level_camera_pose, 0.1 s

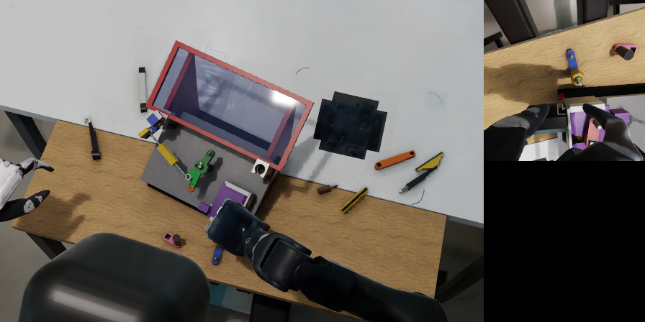R -23 1197 384, 2 97 23, -87 -10 49, 35, tips 2 88 169, 1 142 182, -12 97 120, -32 101 120, -51 103 119. L -343 1099 460, 65 68 34, 19 -58 79, 34, tips -13 107 156, -14 163 162, 5 116 106, 20 117 104, 41 119 105. Camera 1315, 0 91 41, 100 0 0
R494799346502597523413490549035t500500500i500500500m500500500r500500500l500500500 L414775365565568534519442579034t500500500i500500500m500500500r500500500l500500500

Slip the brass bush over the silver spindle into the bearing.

R501791351496599515420488558041 L414775365565568534519442579040t500501500i500499500
